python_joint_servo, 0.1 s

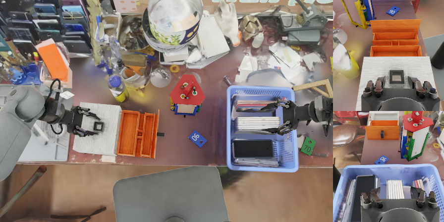R joints 60 -6 -117 92 38 7 -62, 357 -358 153, 15 64 -75, 98 -22 0, 73. L joints -6 -35 60 -77 -23 -7 67, 445 213 105, -15 -55 -82, -96 27 0, 52. Camera 177 11 1228, 24 -4 -97, -18 -98 0
right.servo_j([1.048, -0.103, -2.043, 1.607, 0.667, 0.120, -1.085])
right.gripper.move(0.073)
left.servo_j([-0.110, -0.613, 1.041, -1.337, -0.394, -0.114, 1.168])
left.gripper.move(0.052)

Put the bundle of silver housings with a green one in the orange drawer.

right.servo_j([1.032, -0.074, -2.076, 1.569, 0.686, 0.161, -1.065])
right.gripper.move(0.075)
